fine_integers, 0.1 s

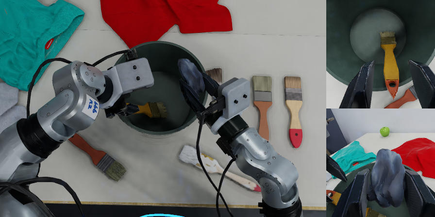R 352 -35 197, 78 62 -9, 59 -77 -25, 34. L 326 74 149, 17 -44 -88, -94 -35 0, 41. Camera 92 17 842, 30 0 -95, 5 -100 2
35220,-3494,19669,-19204,-4125,-15986,3430,32588,7389,14907,23009,-16032,5843,4109

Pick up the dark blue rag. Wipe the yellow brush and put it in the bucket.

35223,-3494,19661,-19219,-4112,-15961,0,32498,7394,15171,23045,-16275,5897,4230
